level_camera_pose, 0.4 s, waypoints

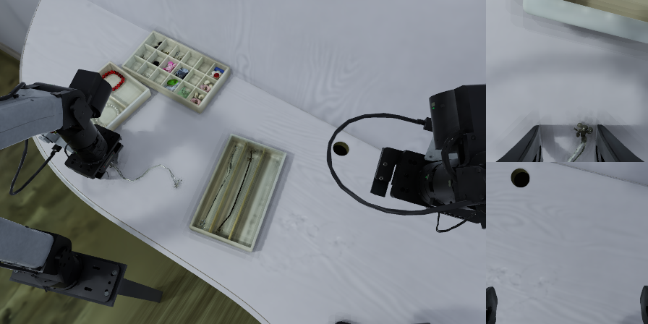R 263 520 190, 11 94 33, 95 -1 -30, 98. L -295 723 305, -1 100 -3, 42 3 91, 37. Camera 736, 0 92 40, 100 0 0
R566630298511594533595499470098 L426681326499600497542503591037

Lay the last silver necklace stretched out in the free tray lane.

R565630297512594533595499469098 L427682328500600500543500590000
